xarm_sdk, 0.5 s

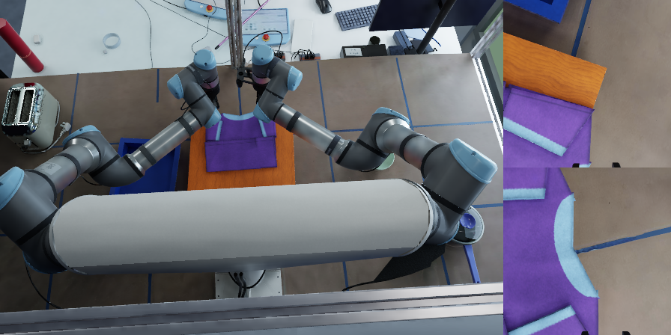R 670 -104 191, 0 0 -100, 97 -25 0, 34. L 666 101 187, 0 0 -100, 97 25 0, 33. Camera -192 -11 1624, 36 -2 -93, -7 -100 -1
right.set_servo_cartesian([670.2, -104.1, 191.1, 180.0, 0.2, 75.7])
right.set_gripper_position(330)
left.set_servo_cartesian([666.5, 101.0, 187.4, 180.0, -0.1, 104.3])
left.set_gripper_position(319)

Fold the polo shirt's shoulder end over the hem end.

right.set_servo_cartesian([664.1, -104.1, 122.2, 180.0, 0.2, 76.1])
right.set_gripper_position(321)
left.set_servo_cartesian([662.7, 82.1, 118.6, 180.1, -0.2, 102.0])
left.set_gripper_position(316)
